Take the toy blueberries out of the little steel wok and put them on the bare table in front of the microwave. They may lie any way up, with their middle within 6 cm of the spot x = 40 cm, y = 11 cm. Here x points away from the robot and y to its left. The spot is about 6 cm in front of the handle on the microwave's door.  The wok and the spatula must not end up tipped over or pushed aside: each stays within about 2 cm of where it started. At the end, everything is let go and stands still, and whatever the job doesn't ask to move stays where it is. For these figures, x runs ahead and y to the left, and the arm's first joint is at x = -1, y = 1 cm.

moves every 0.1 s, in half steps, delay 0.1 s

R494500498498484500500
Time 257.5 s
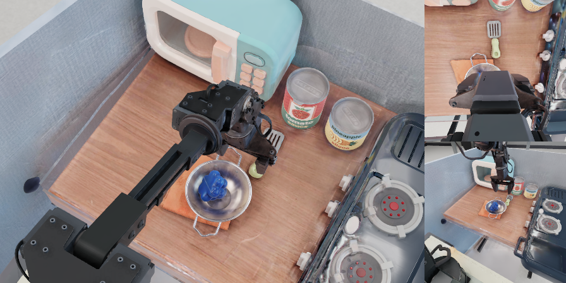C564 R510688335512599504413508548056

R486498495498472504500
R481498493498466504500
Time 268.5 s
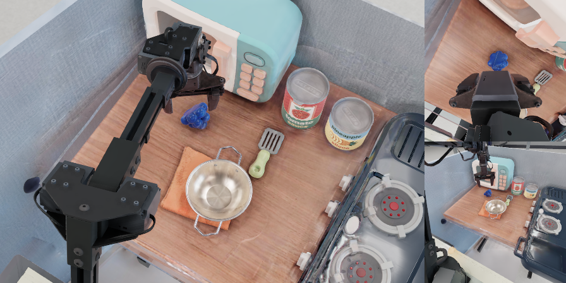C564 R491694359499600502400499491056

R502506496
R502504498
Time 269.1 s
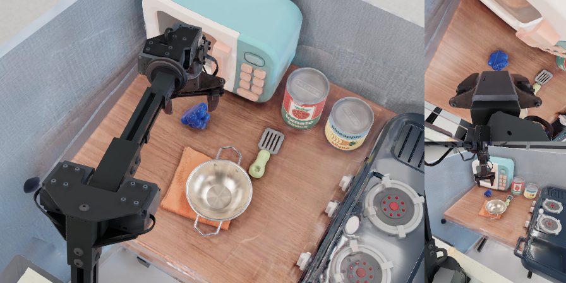C564 R491695359499600502400499491056

hold
hold
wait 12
done
